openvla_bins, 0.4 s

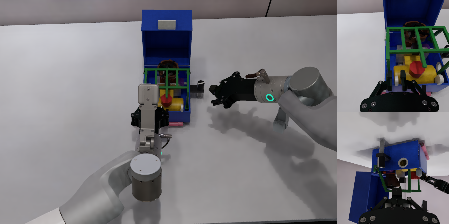R 108 -52 1048, -68 -3 73, -46 79 -40, 0. L -42 -14 1075, 1 -58 82, 100 1 0, 15. Camera 1039, 0 -45 -89

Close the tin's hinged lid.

128 128 128 128 128 128 0 130 128 101 131 128 127 55
